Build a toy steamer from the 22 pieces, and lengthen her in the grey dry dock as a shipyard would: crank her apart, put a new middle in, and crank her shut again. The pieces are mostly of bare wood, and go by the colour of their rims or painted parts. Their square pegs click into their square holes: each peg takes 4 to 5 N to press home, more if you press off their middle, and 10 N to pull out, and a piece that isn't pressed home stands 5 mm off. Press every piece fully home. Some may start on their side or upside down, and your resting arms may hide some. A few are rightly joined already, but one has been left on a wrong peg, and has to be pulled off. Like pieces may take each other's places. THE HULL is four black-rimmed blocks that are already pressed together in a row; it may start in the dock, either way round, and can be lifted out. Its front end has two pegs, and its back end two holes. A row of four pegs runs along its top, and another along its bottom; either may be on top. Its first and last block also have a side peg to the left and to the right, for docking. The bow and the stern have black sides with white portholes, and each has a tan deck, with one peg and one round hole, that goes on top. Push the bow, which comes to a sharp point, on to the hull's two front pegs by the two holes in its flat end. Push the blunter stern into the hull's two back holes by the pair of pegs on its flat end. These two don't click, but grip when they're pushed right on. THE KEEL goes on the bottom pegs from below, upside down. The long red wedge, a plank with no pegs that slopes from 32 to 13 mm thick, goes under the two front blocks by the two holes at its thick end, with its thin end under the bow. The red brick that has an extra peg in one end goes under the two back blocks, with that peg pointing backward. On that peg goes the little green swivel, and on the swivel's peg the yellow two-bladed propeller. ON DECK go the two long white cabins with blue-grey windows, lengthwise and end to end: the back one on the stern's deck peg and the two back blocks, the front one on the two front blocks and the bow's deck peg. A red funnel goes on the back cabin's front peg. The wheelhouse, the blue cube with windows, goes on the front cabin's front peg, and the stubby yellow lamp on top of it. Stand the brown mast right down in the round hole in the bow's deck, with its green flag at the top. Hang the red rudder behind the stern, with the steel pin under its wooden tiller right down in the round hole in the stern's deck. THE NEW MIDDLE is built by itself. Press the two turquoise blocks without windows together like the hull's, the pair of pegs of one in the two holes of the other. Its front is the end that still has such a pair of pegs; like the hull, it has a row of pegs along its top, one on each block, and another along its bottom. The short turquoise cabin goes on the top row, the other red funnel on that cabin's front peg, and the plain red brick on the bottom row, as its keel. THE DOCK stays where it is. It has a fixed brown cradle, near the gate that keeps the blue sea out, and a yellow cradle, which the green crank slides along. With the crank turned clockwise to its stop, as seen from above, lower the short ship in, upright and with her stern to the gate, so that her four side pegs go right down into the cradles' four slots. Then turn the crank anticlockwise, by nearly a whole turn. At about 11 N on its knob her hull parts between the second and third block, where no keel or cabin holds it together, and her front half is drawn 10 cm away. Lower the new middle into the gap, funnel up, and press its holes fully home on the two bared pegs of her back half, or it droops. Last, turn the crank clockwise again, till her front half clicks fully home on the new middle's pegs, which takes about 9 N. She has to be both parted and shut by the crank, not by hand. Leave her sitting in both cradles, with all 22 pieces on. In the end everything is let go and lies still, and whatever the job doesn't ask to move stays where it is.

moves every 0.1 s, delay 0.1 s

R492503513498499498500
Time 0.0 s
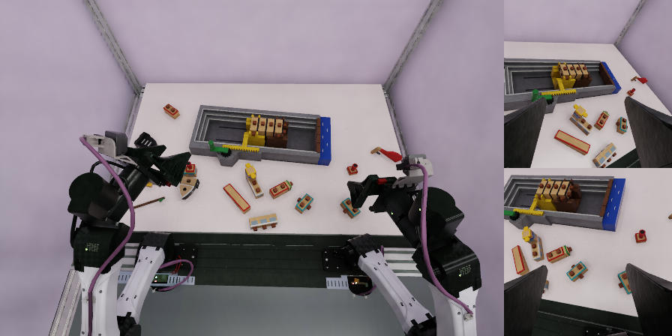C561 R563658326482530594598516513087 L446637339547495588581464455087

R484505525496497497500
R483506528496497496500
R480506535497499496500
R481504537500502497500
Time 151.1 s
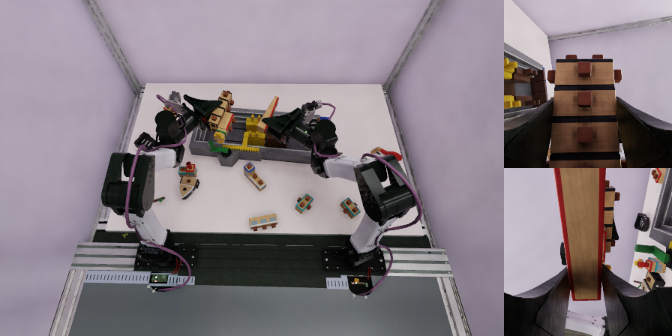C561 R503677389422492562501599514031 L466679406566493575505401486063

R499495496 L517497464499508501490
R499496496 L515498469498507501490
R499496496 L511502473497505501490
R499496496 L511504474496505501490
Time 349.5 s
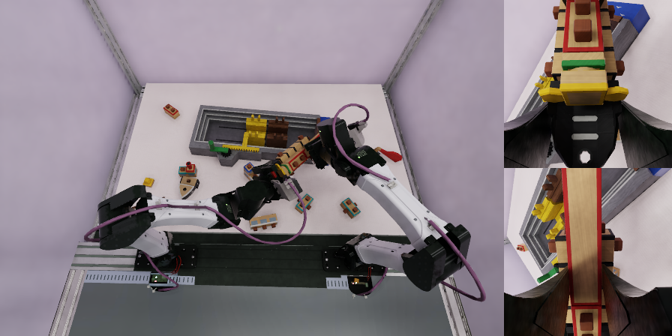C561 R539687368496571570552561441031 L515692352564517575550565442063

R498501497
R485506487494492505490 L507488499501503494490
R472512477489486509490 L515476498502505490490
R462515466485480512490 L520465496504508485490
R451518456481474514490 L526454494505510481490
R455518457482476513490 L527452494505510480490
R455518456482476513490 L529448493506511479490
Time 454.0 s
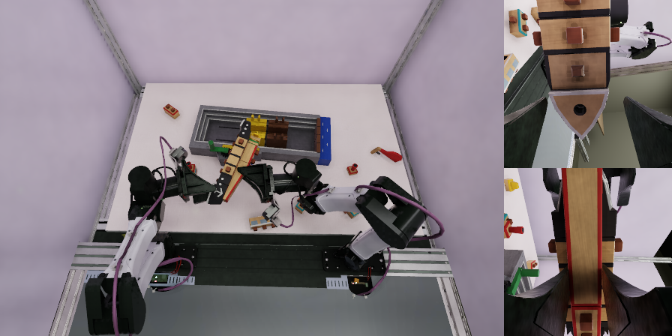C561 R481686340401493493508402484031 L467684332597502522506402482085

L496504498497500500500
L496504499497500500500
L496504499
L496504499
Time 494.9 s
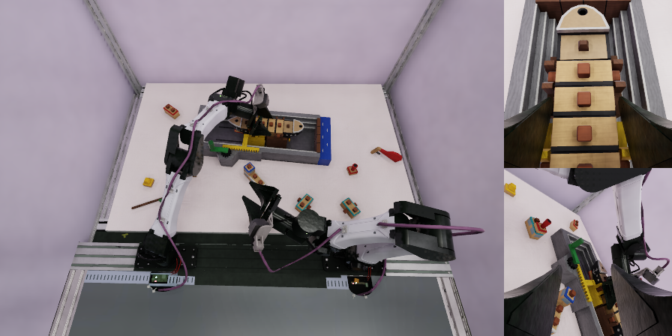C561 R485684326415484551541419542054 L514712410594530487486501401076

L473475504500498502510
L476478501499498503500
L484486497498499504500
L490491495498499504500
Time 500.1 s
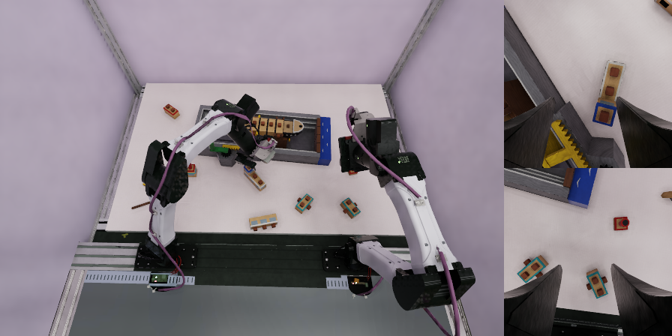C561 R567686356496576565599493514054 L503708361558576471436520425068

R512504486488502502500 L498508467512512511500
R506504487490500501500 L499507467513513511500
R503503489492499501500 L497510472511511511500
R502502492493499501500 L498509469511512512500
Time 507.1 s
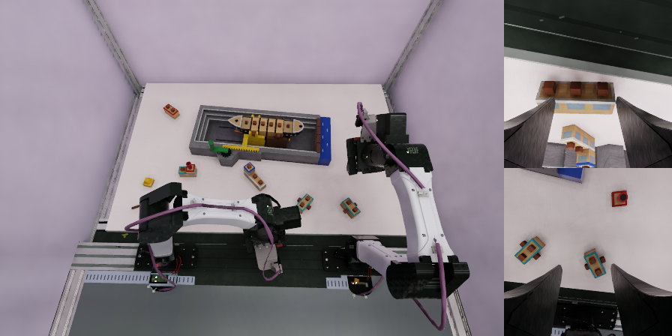C561 R571687352496583556599497512054 L500732310505600498402504482068

L496520501501501505500
L496521501501501505500
L496521501502501505500
L496520502502501505500
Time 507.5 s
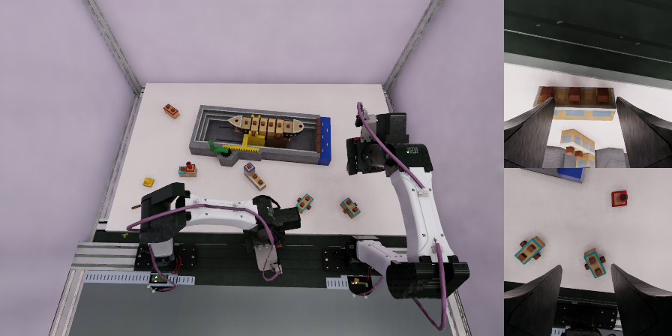C561 R571687352496583556599497512054 L500734310504600498402504482068

L496517502502501504500
L496514501501501504500
L496513501501501504500
L496511501501501505500
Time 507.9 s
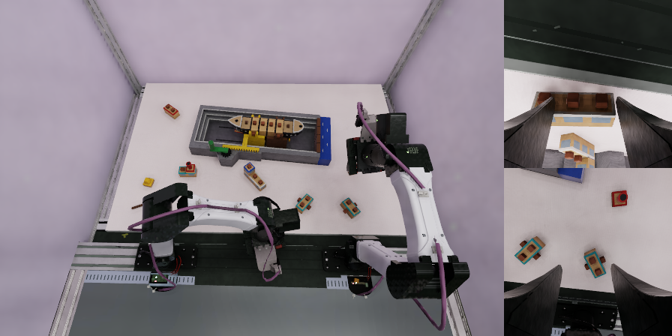C561 R571687352496583556599497512054 L500736310505600498402504482068

L496511501501501505500
L496511501501501505500
L496511501501501505500
L496511501501501505500
L496511501501501505500
L496511501501501505500
L496511501501501505500
L497510501501501504500
L498505501
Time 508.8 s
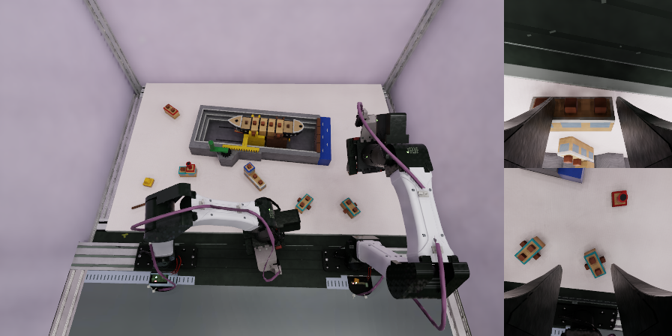C561 R571687352496583556599497512054 L499738310501600498402501482068

hold
hold
hold
L500499500501501500460
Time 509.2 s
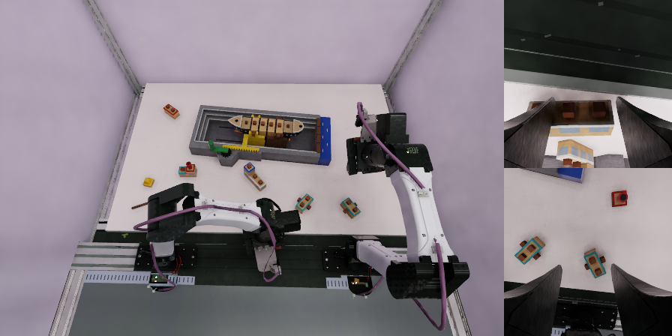C561 R571687352496583556599497512054 L499739310501600498402500482068

L500499500501501500460
L500499501501501500460
L500499501501500500460
L500499501500500500460
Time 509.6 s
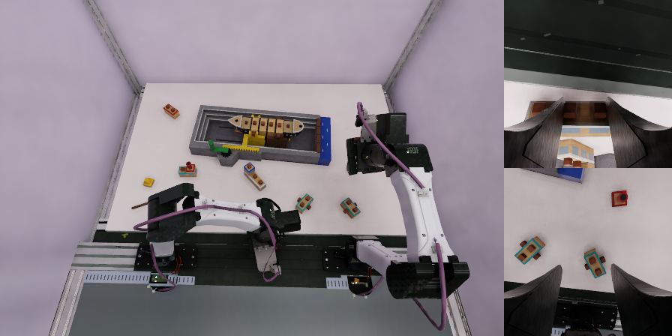C561 R571687352496583556599497512054 L499739311501600499402500483045

L500499500500500500460
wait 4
L500493500
L500486500
L500473501500499499490
L502459502
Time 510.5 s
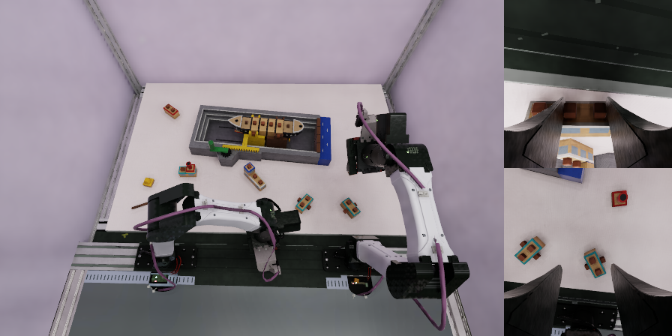C561 R571687352496583556599497512054 L498738311499600499402499483045

L506448509501495493490
L506440514501491488490
L505442522501486484490
L505446527500482482490
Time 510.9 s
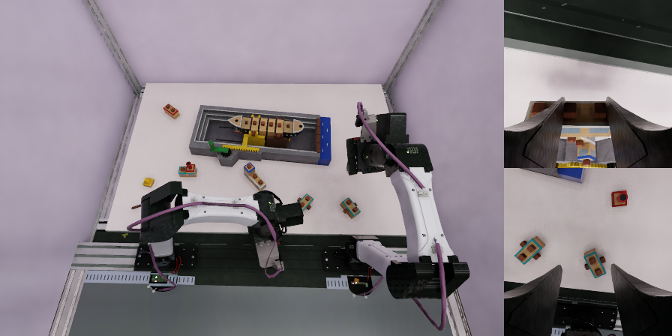C561 R571687352496583556599497512054 L501725314507600500403507478045

L507454529500480480490
L510460529499479479490
L513466527499479477490
L518470527499479475490
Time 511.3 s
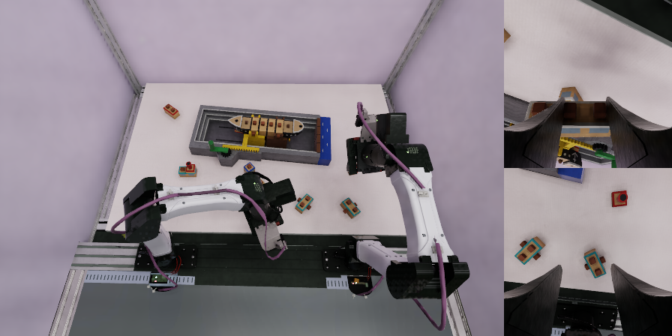C561 R571687352496583556599497512054 L501715324520598504410520461045

L521473528499479473490
L520477528499479472490
L519481529499479473490
L519481529500480472490
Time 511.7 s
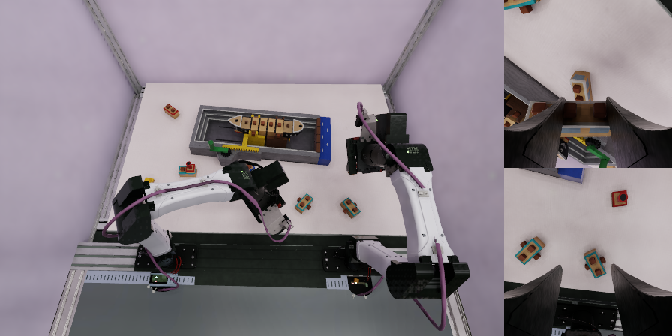C561 R571687352496583556599497512054 L504711333537592511425536444045

L522478530500480471490
L522476531501480470490
L523473532501479470490
L524472533502479469490
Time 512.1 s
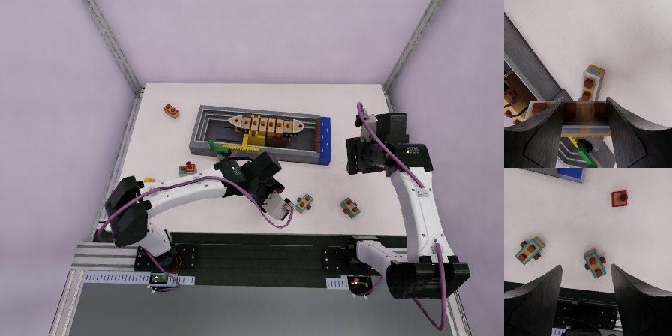C561 R571687352496583556599497512054 L506710343550584520445548432045

L524471534502479469490
L522470535502479469490
L521468536503479469490
L521466538504479468490
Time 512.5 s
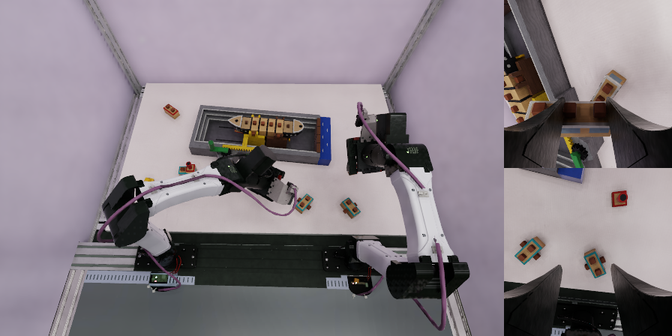C561 R571687352496583556599497512054 L510707352560574530469557423045

L520467538504478468490
L519467539504478469490
L518467540504477469490
L517470541504477470490
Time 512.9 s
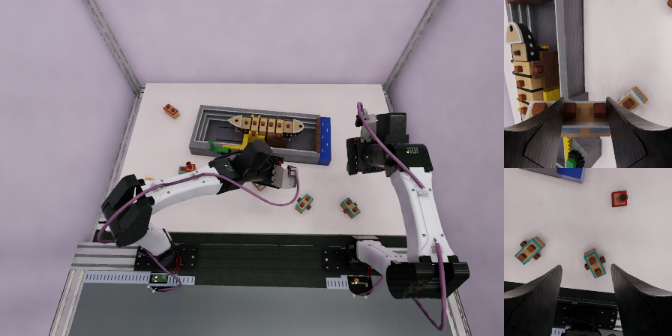C561 R571687352496583556599497512054 L514702361568559544497562421045

L516473541504477471490
L514474541504477471490
L513472542504477470490
L512470542505476469490
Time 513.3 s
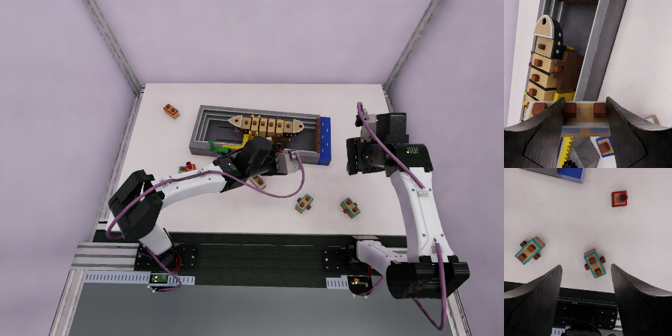C561 R571687352496583556599497512054 L517700371568546557523560424045

L511468542505476469490
L511465542505476469490
L512461542506476468490
L512455544507476467490
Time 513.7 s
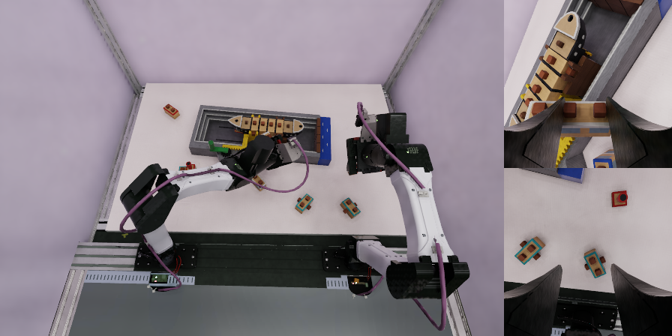C561 R571687352496583556599497512054 L518701380561537570548554431045

L512450545508476465490
L511450544508476465490
L509453544508475465490
L508456543508475466490
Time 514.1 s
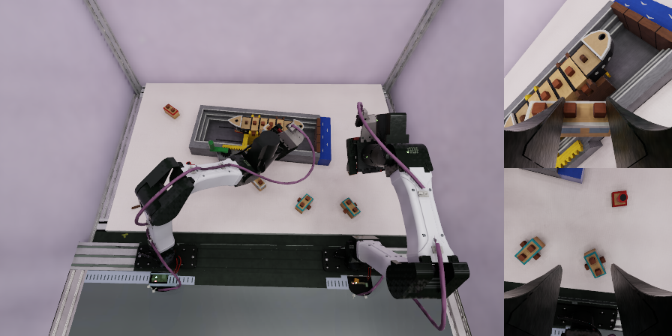C561 R571687352496583556599497512054 L521696391551523583571544444045

L507462541507476467490
L505467540507476467490
L503473538507477468490
L502478535507479470490
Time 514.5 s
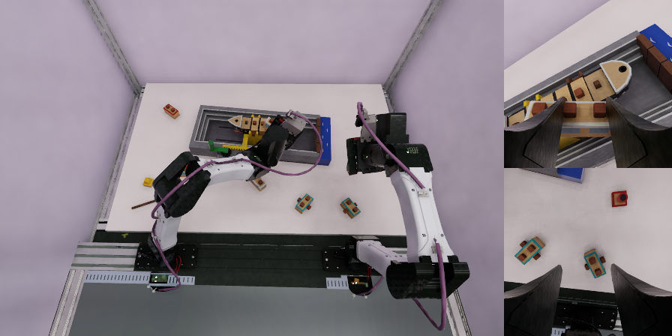C561 R571687352496583556599497512054 L523695401536513592587529461045

L500478527507483474490
L499478523507485476490
L499476519507488478490
L501475518507489479490
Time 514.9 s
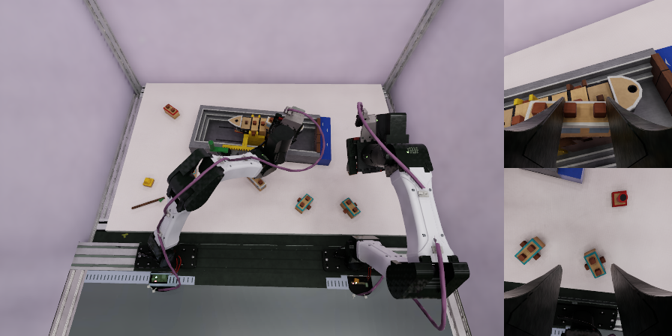C561 R571687352496583556599497512054 L523697407525509596595518474045

L501477517507490481490
L500477514507492484490
L500478513507493485490
L501481513506494485490
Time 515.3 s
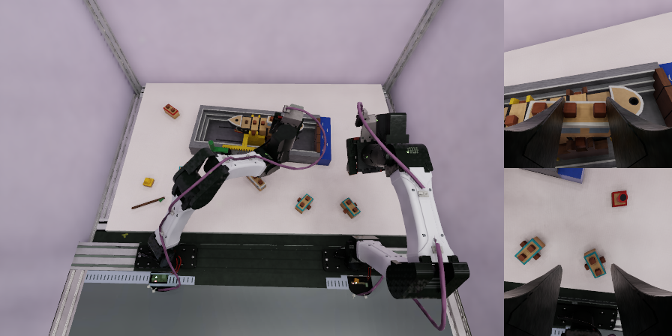C561 R571687352496583556599497512054 L523697409519506598597513480045

L502483515506494485490
L502485514506495486490
L501485514505496486490
L501485514505497487490
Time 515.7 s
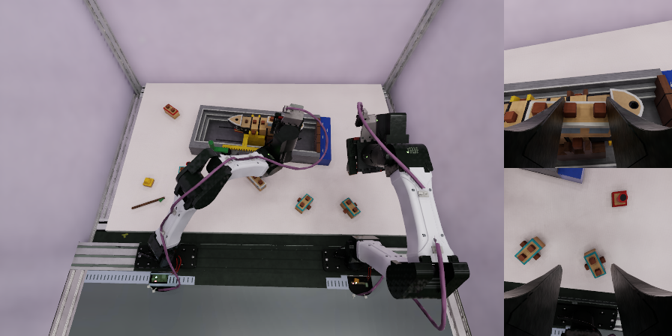C561 R571687352496583556599497512054 L523697410514504599598510486045

L501485514505498487490
L500485514505499488490
L500484514505499489490
L500483514505499489490
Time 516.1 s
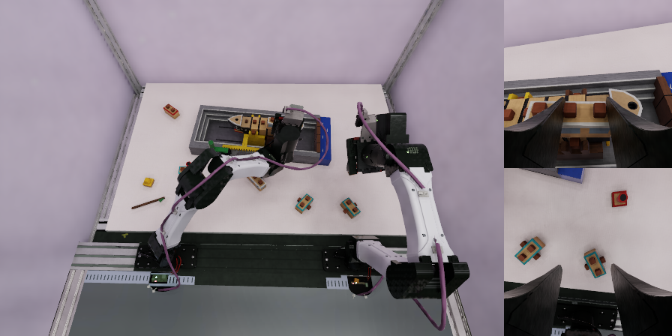C561 R571687352496583556599497512054 L523697410513504599599509487045

L500483514505499489490
L500483514505499489490
L500483514505499489490
L500483514505499489490
L500483514505499489490
L500483514505499489490
L500483514505500489490
L500483514505500489490
L500483514505500490490
L500483514505500490490
L500483514505500490490
L500483514505500490490
L500483514505500490490
L500500500500500500490
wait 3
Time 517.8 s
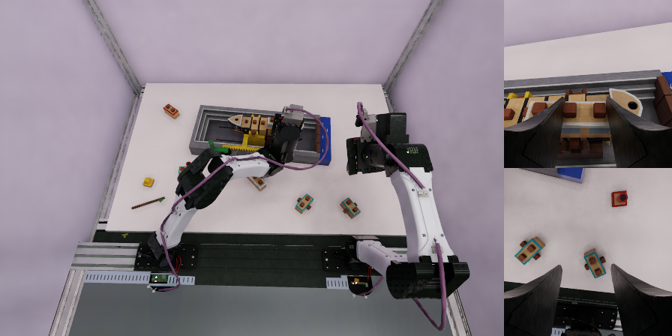C561 R571687352496583556599497512054 L523698410513505599599509487045

L500498501
L500498501
hold
L500500500
L500500500500500500490
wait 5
L500495504502500497490
L500490508503500494490
L500486511504500492490
L500483513506500490490
L500482513506500489490
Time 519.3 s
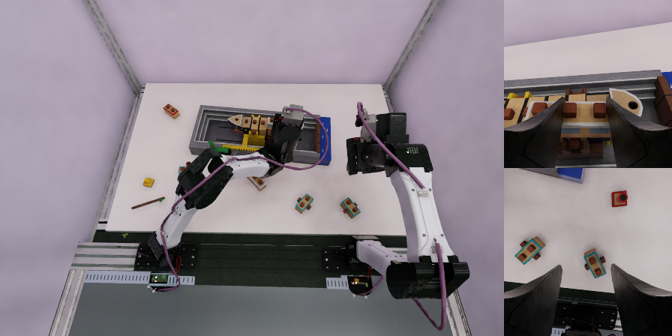C561 R571687352496583556599497512054 L523698410513505599599508487045

L500482514506500489490
L500482513506500489490
L500482513505500490490
L501482513505500490490
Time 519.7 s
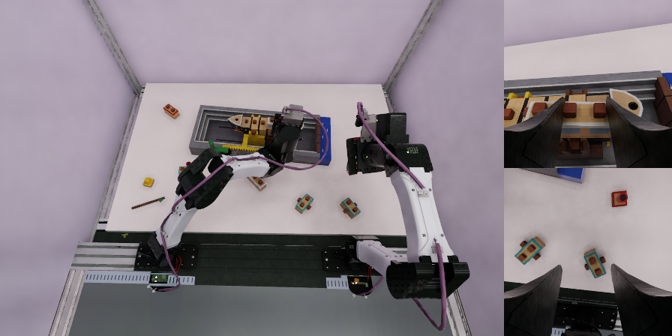C561 R571687352496583556599497512054 L523698410512504599599508487045

L501482513505500490490
L501482513505500490490
L500482513505500490490
L501482513505500490490
L501483513505500490490
L501482513505500490490
L501482513505500490490
L501483513505500490490
L501482513505500490490
L501483513505500490490
L501483513505500490490
L500482513505500490490
L501483513505500490490
L501483513505500490490
L501483513505500490490
L500482513505500490490
L500500500500500500490
hold
hold
hold
hold
L500500500
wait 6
L500494500
L500488500
L500489500
L500489500
L499488503501500498490
L499487505503500495490
L498486508504500493490
L498485510505500491490
L498484512506500488490
L497483515508500486490
L497483514507500486490
L497484513507500488490
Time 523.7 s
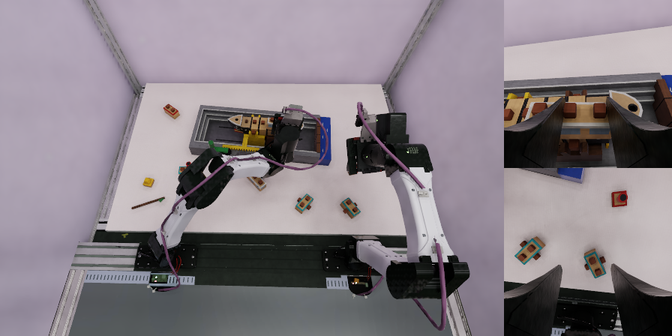C561 R571687352496583556599497512054 L523697410512502599599505488045

L497486512505500490490
L497487512505500490490
L497486512505501490490
L497487512505501491490
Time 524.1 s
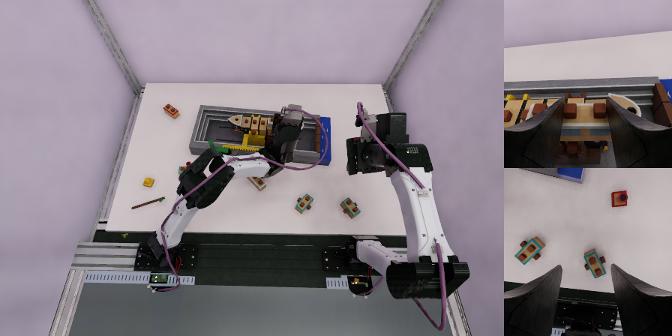C561 R571687352496583556599497512054 L523697411512501599599504488045

L497487512505501491490
L497487512505501491490
L497487512505501491490
L497487512505501491490
L497487512505501491490
L497487512505501491490
L497487512505501491490
L497487512505501491490
L497487512505501491490
L497487512505501491490
L497487512505501491490
L497487512505501491490
L497487512505501491490
L497487512505501491490
L497487512505501491490
L497487512505501491490
L497487512505501491490
L497487512505501491490
L497487512505501491490
L497487512505501491490
L497487512505501491490
L497487512505501491490
L497487512505501491490
L497487512505501491490
L497487512505501491490
L497487512505501491490
L497487512505501491490
L497487512505501491490
L497487512505501491490
L497487512505501491490
L497487512505501491490
L497487512505501491490
L497487512505501491490
L497487512505501491490
L497487512505501491490
L497487512505501491490
L497487512505501491490
L497487512505501491490
L497487512505501491490
L497487512505501491490
L497487512505501491490
L497487512505501491490
L497487512505501491490
L498488506502500496490
L500489500500500500490
L500489501
L499489501
L499487503503500498490
L498486504506500496490
L497484506509501494490
L497482508512501492490
L496482509514501490490
L495480511515501489490
